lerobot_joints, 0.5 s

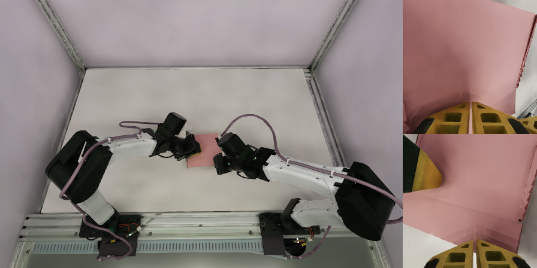R joints 49 76 37 -18 2 31, 213 -70 68, 38 40 -83, 35 -90 -27, 0. L joints -38 98 50 -8 27 -57, 259 3 52, 11 -66 -74, 13 -73 67, 0. Camera -112 -3 852, 49 -1 -87, -1 -100 0
{"right_j1.pos": 48.5, "right_j2.pos": 75.8, "right_j3.pos": 36.9, "right_j4.pos": -17.6, "right_j5.pos": 1.8, "right_j6.pos": 30.8, "right_grip.pos": 0, "left_j1.pos": -38.2, "left_j2.pos": 98.2, "left_j3.pos": 49.7, "left_j4.pos": -7.6, "left_j5.pos": 26.6, "left_j6.pos": -56.9, "left_grip.pos": 0}

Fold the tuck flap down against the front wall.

{"right_j1.pos": 54.1, "right_j2.pos": 81.5, "right_j3.pos": 45.8, "right_j4.pos": -25.8, "right_j5.pos": 12.0, "right_j6.pos": 51.3, "right_grip.pos": 0, "left_j1.pos": -38.2, "left_j2.pos": 98.3, "left_j3.pos": 50.2, "left_j4.pos": -8.9, "left_j5.pos": 26.5, "left_j6.pos": -56.9, "left_grip.pos": 0}
